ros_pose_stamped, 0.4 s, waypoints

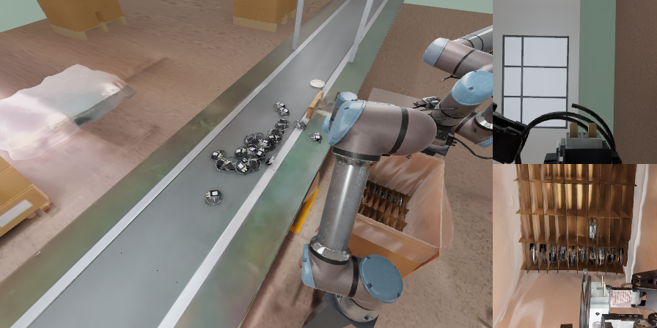R 82 -9 354, 7 -36 -93, 98 18 0, 23. L 109 -21 293, -98 -18 0, 0 0 -100, 39. Camera 143 874 958, 44 -49 -75, -76 -65 -2
right_pose: {position: {x: 0.0815, y: -0.0089, z: 0.3540}, orientation: {x: 0.629, y: 0.754, z: -0.120, w: 0.145}}
right_gripper: {position: 0.0234}
left_pose: {position: {x: 0.1089, y: -0.0208, z: 0.2927}, orientation: {x: -0.452, y: -0.542, z: 0.545, w: 0.454}}
left_gripper: {position: 0.0388}

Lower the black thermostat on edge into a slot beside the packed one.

right_pose: {position: {x: 0.0822, y: -0.0088, z: 0.3543}, orientation: {x: 0.629, y: 0.754, z: -0.120, w: 0.146}}
right_gripper: {position: 0.0000}
left_pose: {position: {x: 0.1090, y: -0.0207, z: 0.2927}, orientation: {x: -0.452, y: -0.542, z: 0.545, w: 0.453}}
left_gripper: {position: 0.0002}
